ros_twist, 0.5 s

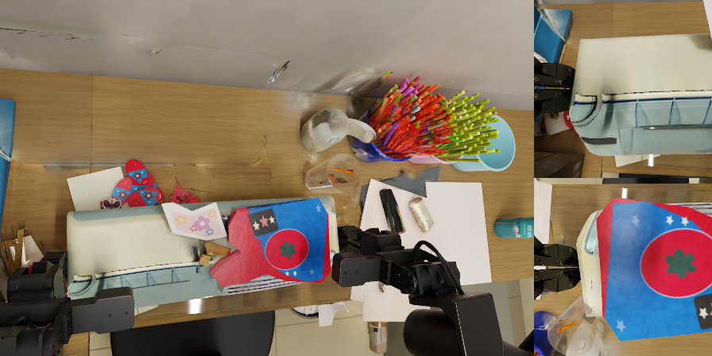R 282 -210 128, 25 8 -96, 97 0 25, 0. L 268 320 125, 31 -5 -95, -95 -1 -31, 0. Camera 316 197 842, 12 -33 -94, -4 -94 32

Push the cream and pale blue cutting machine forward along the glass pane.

right_twist: {linear: {x: -0.009, y: -0.022, z: 0.000}, angular: {x: 0.00, y: 0.01, z: 0.00}}
right_gripper: {position: 0.000}
left_twist: {linear: {x: -0.005, y: -0.033, z: 0.004}, angular: {x: -0.02, y: 0.00, z: -0.02}}
left_gripper: {position: 0.000}
